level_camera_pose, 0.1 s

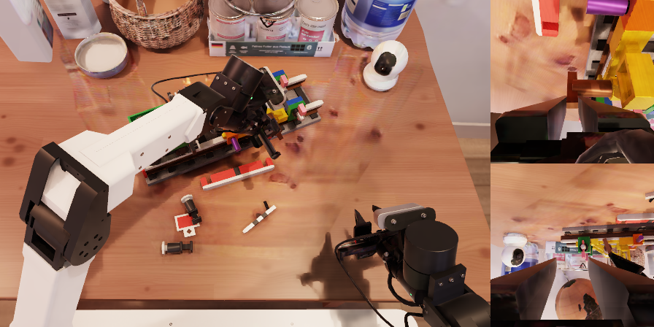R 230 654 230, -19 58 79, -97 0 -23, 32. L 78 688 420, 58 76 28, -44 1 90, 12. Camera 784, 3 90 44, 100 -3 0
R557664308481558579403500477032 L519672355558576528456501590012

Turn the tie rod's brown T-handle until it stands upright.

R557664308481558579403500477031 L520672355547585523457500590000
